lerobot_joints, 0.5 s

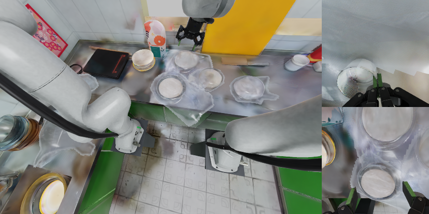R joints 5 4 22 -119 11 129 27, 509 -7 458, 2 21 -98, -9 -97 -21, 88. L joints 55 18 17 -140 -4 164 56, 138 788 238, -4 11 -99, 33 -94 -12, 3. Camera -91 10 924, 37 14 -92, 16 -98 -9
{"right_j1.pos": 5.0, "right_j2.pos": 4.2, "right_j3.pos": 21.9, "right_j4.pos": -119.4, "right_j5.pos": 11.3, "right_j6.pos": 129.3, "right_j7.pos": 26.7, "right_grip.pos": 100, "left_j1.pos": 55.2, "left_j2.pos": 18.5, "left_j3.pos": 16.7, "left_j4.pos": -140.5, "left_j5.pos": -3.9, "left_j6.pos": 163.8, "left_j7.pos": 56.3, "left_grip.pos": 3}

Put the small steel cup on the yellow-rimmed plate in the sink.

{"right_j1.pos": 5.0, "right_j2.pos": 4.2, "right_j3.pos": 21.9, "right_j4.pos": -119.4, "right_j5.pos": 11.3, "right_j6.pos": 129.3, "right_j7.pos": 26.7, "right_grip.pos": 100, "left_j1.pos": 51.3, "left_j2.pos": 3.9, "left_j3.pos": 21.3, "left_j4.pos": -140.2, "left_j5.pos": 4.0, "left_j6.pos": 142.1, "left_j7.pos": 51.5, "left_grip.pos": 0}
